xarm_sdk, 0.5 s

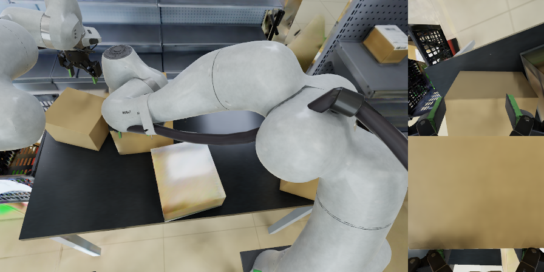R 479 108 157, -1 3 -100, 6 -100 -3, 88. L 754 311 168, 3 10 -99, -32 -94 -11, 88. Camera -2 -11 862, 54 -15 -83, -13 -99 10
right.set_servo_cartesian([479.2, 108.1, 156.5, -178.1, 0.6, 3.4])
right.set_gripper_position(850)
left.set_servo_cartesian([753.7, 311.2, 168.1, -173.8, 0.1, -18.7])
left.set_gripper_position(850)

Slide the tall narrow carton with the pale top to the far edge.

right.set_servo_cartesian([509.1, 114.4, 152.6, -179.8, 0.0, 0.2])
left.set_servo_cartesian([753.9, 311.1, 168.0, -173.9, 0.1, -18.7])
